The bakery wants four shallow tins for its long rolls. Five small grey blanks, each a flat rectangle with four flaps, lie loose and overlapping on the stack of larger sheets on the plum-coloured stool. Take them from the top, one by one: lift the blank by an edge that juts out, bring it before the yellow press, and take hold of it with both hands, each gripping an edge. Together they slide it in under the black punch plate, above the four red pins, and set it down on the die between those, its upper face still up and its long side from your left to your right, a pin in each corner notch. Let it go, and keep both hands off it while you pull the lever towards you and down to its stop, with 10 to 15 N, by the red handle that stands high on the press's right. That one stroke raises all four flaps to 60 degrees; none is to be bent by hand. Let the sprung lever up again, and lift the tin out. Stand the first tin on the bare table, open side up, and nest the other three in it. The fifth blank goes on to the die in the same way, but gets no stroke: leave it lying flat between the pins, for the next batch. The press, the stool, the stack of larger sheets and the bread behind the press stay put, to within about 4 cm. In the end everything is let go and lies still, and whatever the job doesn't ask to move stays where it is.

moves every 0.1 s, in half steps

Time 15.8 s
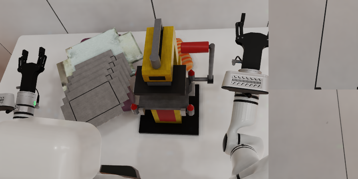C559 R549650379525467591596501474062e525637268 L379664389508480598598485489062e378641272

R496502486499496506471 L503502488499502494472
R495504472495492513472 L507504475497502490472
R493512438489482527482 L513512442491504479482
R490514413487474540500 L520514417490508467500
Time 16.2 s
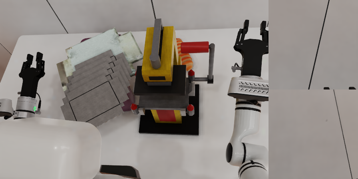C559 R546651372520474595597515484034e531637253 L382665381509481598595473486035e377642263

R489518391483472546500 L518520397487508461500e476490396
R487520387481470547500 L520518393487508459500e470480401
R484520385481468547500 L517520391485510457500
R486518385481468547500 L515518391485508459500
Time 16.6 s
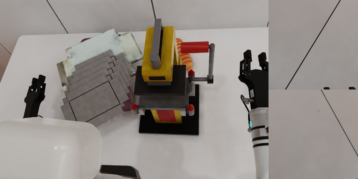C559 R542654349504490599587549502034e545628228 L388668360512488599582445483035e373639244

R483518387481468547500 L519516391487508459500
R483514387481468545500 L521516391487510459500e480466436
R473514390483466544500 L522516393487510459500e478464446
R465514391483466544500 L520514393487510459500
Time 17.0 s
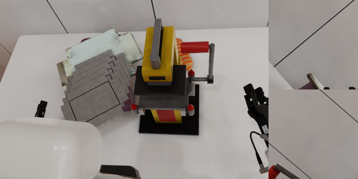C559 R536657327482500598562578512034e556612220 L393671339516492598559421484035e370633231

R452518399485468542500 L532516398487510459500
R443516406485470542500 L541518401487510457500
R424516418487472540500 L563518416485510457500
R417514427488472536500 L578518430485510459500
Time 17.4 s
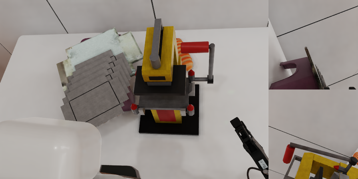C559 R523660309461501592532594513034e559608220 L404674320522496597531405489035e372629225

R404514439490476533500 L598514458489510461500
R399514449490480531500 L605514482490508467500
R400512457491482529500 L603508500493506473500
R407510463493482527500 L598508509493504475500
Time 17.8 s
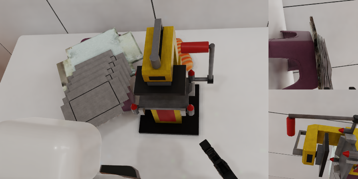C559 R504663299448498586510599509034e556613220 L424677317527497596509401494035e379632225

R432506474494488519500 L572506510496504482500e529522523
R454504483497492512500e476516483 L547504507497502490500e515516520
R479502492499496506500e482508482 L519502504
R494504497 L508498501
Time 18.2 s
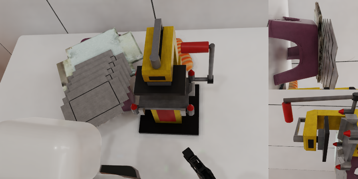C559 R495664296444495583501600507034e552617219 L432677318528497596502400496035e383635228

hold
hold
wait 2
L503500508500500498485
L504500516500500498485
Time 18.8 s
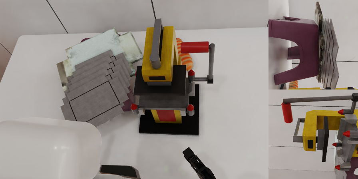C559 R496664296444495583501600507034e552617219 L432678318528497596502400497026e383635228

L506500530500502500491
L506498538
L506498532
L505498524
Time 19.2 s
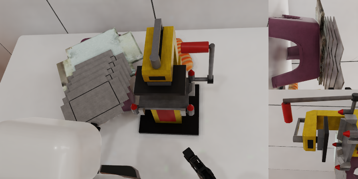C559 R496664296444495583501600507034e552617219 L433678324529498596502400497021e383636231

L502498514500500500480e492508517
L501498506502500500480e490506515
L500498500502500498490
hold
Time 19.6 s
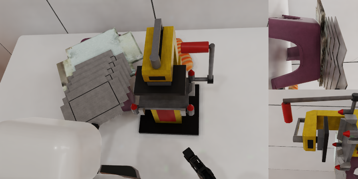C559 R496664296444495583501600507034e552617219 L433678325528497596502400497002e382637233

L500496502
hold
hold
L498486498
L496476496
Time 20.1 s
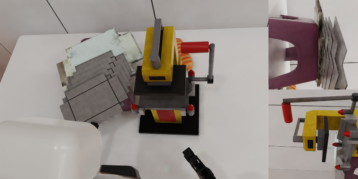C559 R496664296444495583501600507034e552617219 L433676325528497596501400496002e381636231

L491454489
L486434484
Re492500487 L510438463500516500499
Re490500485 L536454447500532502499
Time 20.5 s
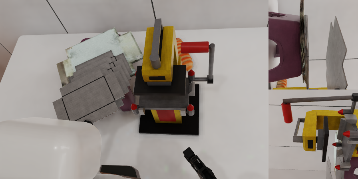C559 R496664296444495583501600507034e552617218 L434664320535496594501400496002e373631227

L565482436500546502499
L579498432502554502499
R495500505 L586508429504558504499
R489500509 L584508430504556504499
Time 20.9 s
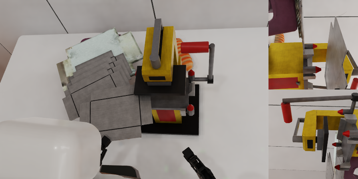C559 R495664296444495583501600507034e551617217 L450663307566495575499400495002e361629234

R478500519 L577508437504550502499
R471500526 L570506443504546502499
R477500523500502500483 L548506462502532502499
R484500516500502500483 L529504476502520502499
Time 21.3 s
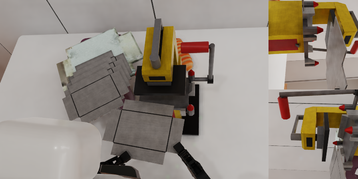C559 R490664300444495583502600507024e550619218 L462664297584495555498400494002e357631245

R493500509500502500489 L513502488502510502499
R500500504 L504502496
hold
hold
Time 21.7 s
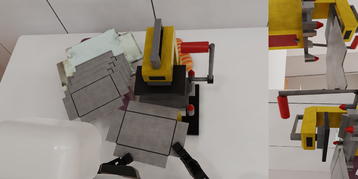C559 R489664301445495583501600507018e550619218 L463665296585495552498400493002e356631247

hold
hold
hold
hold
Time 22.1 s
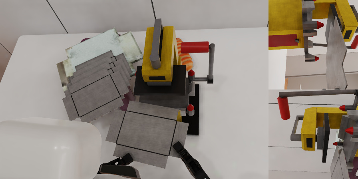C559 R490664301445495583502600507018e550619218 L463665296585495552498400493002e356631247

hold
R500500500500498500482
R500500502502498500482
R505498511502498500491 L505498507500498500499
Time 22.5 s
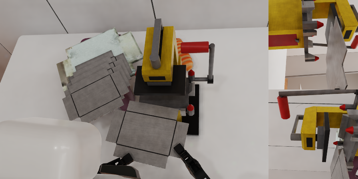C559 R490664301444495583501600507002e550619218 L463665296585495552498400493002e356631247

R511498521500498500500 L510498517498496500499
R522498548498492500500 L523498540498492500499
R530496569498488500500 L531496557498488498499
R536492584500486498499 L538494570498486498499
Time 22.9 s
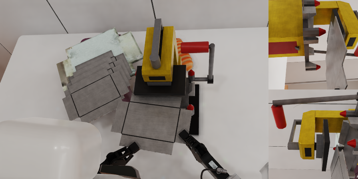C559 R494664311440496580500600505002e555619227 L468665305582496557499400494002e361634247

R539494590500486498499 L543494575496484498499
R536492596500486498499 L540494582496486498499
R530492597498488500499 L534494585496488498499
R522494584498490500499 L525496574496490500499
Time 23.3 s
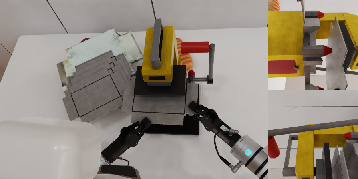C559 R500664329433498574500600502002e559618243 L475664321577498564499400497002e369639249

R514498569500494500499 L517498560496492500499
R507508541500496500499 L508508537e515510524
R503516524 L504518520e509506525
R501522510498500500499 L501524508498500498499
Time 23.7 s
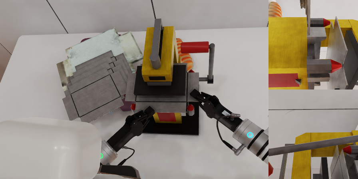C559 R502666337431499572500600501002e557620252 L477666327575499566500400499002e372641253

R500524504 L500524504
R500518502 L500520500498500500499
R500514502 L500514500
R500506502 L500506500
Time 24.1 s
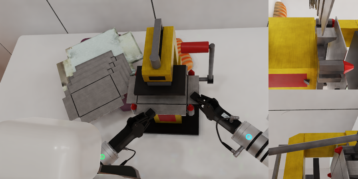C559 R502670337431499572500600501002e554623253 L477670328575500566500400500002e373641255

hold
hold
hold
R502498502500500500519 L500500500500498500516
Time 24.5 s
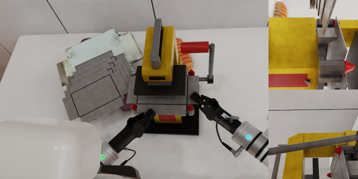C559 R502670337431499573500600501003e554623253 L477670328575500566500400500003e373641255

R502498502498500500519 L500500500500498500516
R511500489498500500514 L489502489498500500513
R519500476 L478504481
R536480462504504500524 L456500471497506512500
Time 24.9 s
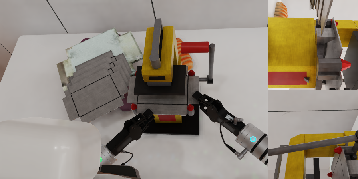C559 R505669334432499573500600501023e556622251 L474669325576500566500400500017e370639253

R547456454506506499524 L443492464497510525500
R533418476510512501516 L447484478495518543500
R516392502516518500500 L457482495492524555500
R503382512516518500500 L464470504493526557500
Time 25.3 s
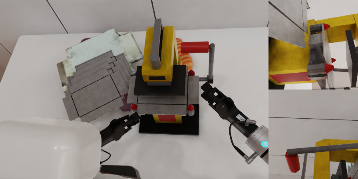C559 R510652331439492579501599511042e562613240 L466666322580526555530405502017e358632249

R505386509514518500500 L466474502491526559500
R496394519514518500500 L466480522491528563500
R489404527512516501500 L469482542494530569500e529522692
R475436545506508503500 L471488562498532569500e539490745
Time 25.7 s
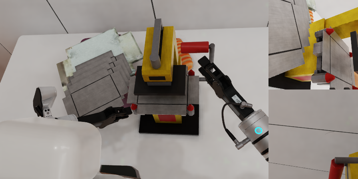C559 R509633335448484584503598520042e565606232 L461664325573554541559419502017e359634261

R465464561 L478490571498532565500e550446756
R464484553 L487490560500526548500e544434686
R472486538 L493492543502516530500
R486496518 L496500517500506514500
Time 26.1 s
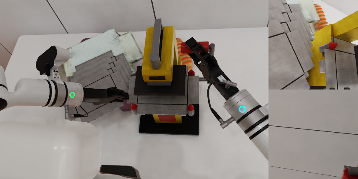C559 R503628345449483584502598520042e564609237 L458663336558577528581442491017e366625297

R493496505 L495500507
L496502500
L494502503
L496502502
L496502502
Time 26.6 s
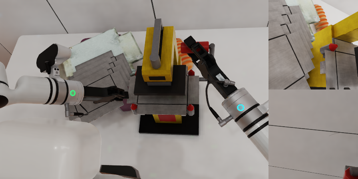C559 R503628346449483584502598521042e564610238 L458663337556578528582444491017e367624299

L496502500
hold
hold
R500500500500500500460
R500500500500500498460
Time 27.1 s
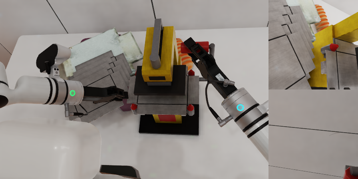C559 R503628346449483584502598521030e564610238 L457663337556578528582444491017e367624299

R499502488500500498469
R497502478500500500475
R494512450500500500475
R492522428500500500475
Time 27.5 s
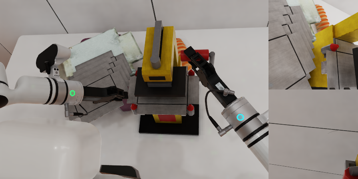C559 R502630339449484584502598520025e563609233 L457663337556578528582444491017e367624299

R489538411
R489550405498500500490
R489562411
R490568419496500500490
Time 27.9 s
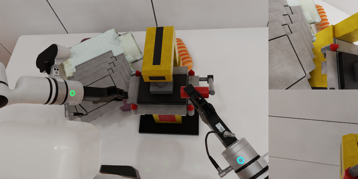C559 R500640322449484584502598520025e559611224 L457663337556578528582444491017e367624299

R492568434
R493568442
R494570452494500501490
R495576454490500501490
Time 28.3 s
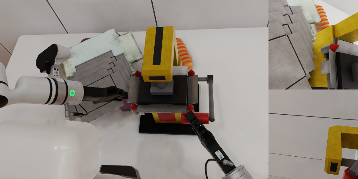C559 R499651312449484585501598519025e553617222 L457663337556578528582444491017e367624299

R497582460488500501490
R498586462486500500490
R499582472488500499490
R499580478488498499490
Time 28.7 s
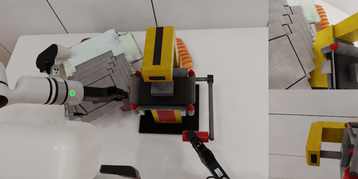C559 R498665307449488585500599514025e548624223 L457663337556578528582444491017e367624299

R500568484490498497490
R501558488492500497490
R501548492494500497490
R501546492494500497490
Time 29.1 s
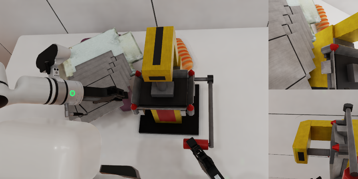C559 R498672305449490586500599512025e543629226 L457663337556578528582444491017e367624299

R501532494
R502526496494500497490
R502522496494500497490
R502522496494500497490
R504522496494500497490
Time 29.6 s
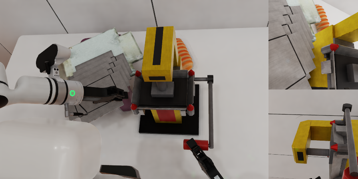C559 R498673305450489586499599512025e542630227 L457663337556578528582444491017e367624299

R504522496494500497490
R502522496492498497490
R502522496492498497490
R502522496494500497490
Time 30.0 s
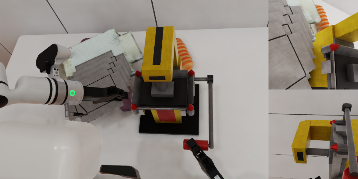C559 R498673305449489585499599512025e542630227 L457663337556578528582444491017e367624299

R502522496494500497490
R504522496494500497490
R502522496494500497490
R502522496494500497490
R502510498494500497490
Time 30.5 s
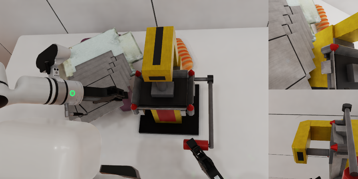C559 R498673305450489586499599512025e542629226 L457663337556578528582444491017e367624299

R502496498496500496490
R503458506500500496490
R504420514506498497490
R504394534510498499490
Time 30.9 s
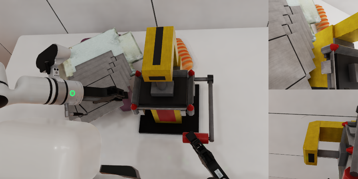C559 R498662308449488585501599514025e549622222 L457663337556578528582444491017e367624299

R506388550510500499490
R508392568506500499490 L504506504
R509402579502500498490 L509510505
R509414596 L517520506
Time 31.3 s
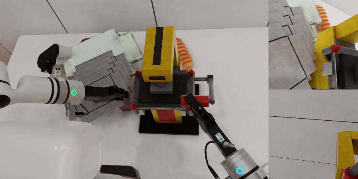C559 R500640322450484585501598519025e559612224 L458665338555578529583444491017e368624299

R510424604502498498490 L523528507
R510444602 L525532507
R511460593 L525530507
R508476566502500500490 L521524506
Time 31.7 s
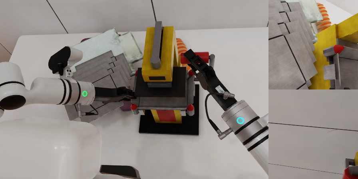C559 R502629341449484584502598520025e564609234 L462670340556578529583444491017e371627298

R505486544 L517518504
R502492520502500500517 L510508501500502500483
R501496506502500500517 L506502499500502500483
R500496500502500500515 L504500498500500498492
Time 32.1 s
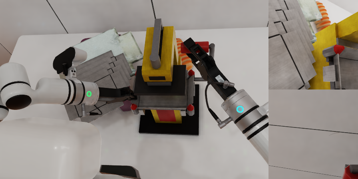C559 R502628345449483584502598521039e564610237 L464672340556578528582444491002e372627298

hold
hold
hold
hold
R507502489 L500492500498500504499
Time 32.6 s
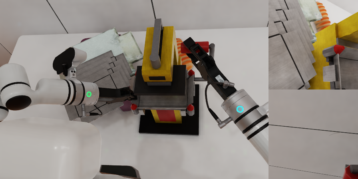C559 R502628345449483584502598521041e564609236 L464671340556578529583444491002e372627298

R514504478 L500482500499500508499
R526520449498500500492 L502470500497502508499
R532530426496500500492 L502462500495502509499
R513556408492500499495 L501460494485502506499
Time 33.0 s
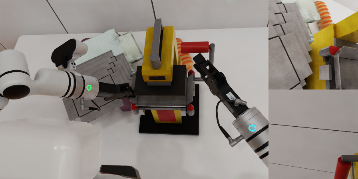C559 R506630336449483584502598521034e564607232 L463667340551582526586449493002e376623304

R488572401492498499500 L501460490478502503499
R472584397490496499500 L499470474478500503499
R468584399490498501500 L499478458478500503499
R466584399488498501500 L496482436480500502499
